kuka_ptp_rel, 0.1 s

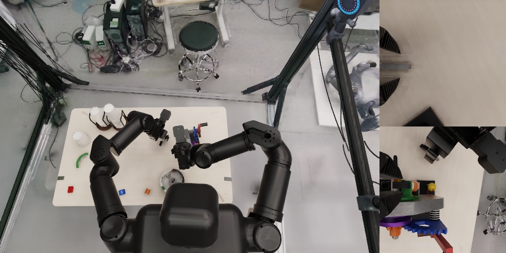R joints 80 -160 -64 -123 -144 -14 -70, 395 43 182, 49 9 -87, 18 -98 0, 17. L joints 111 151 99 -66 102 68 31, 497 163 7, 11 -5 -99, -44 -90 -1, 33. Camera 48 -5 1288, 38 0 -93, 0 -100 -1

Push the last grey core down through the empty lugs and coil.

R: GRIP(16.6)
L: PTP_REL {A1 0.10, A2 0.29, A3 -0.28, A4 0.53, A5 -0.74, A6 -0.29, A7 -0.83}
L: GRIP(33.5)
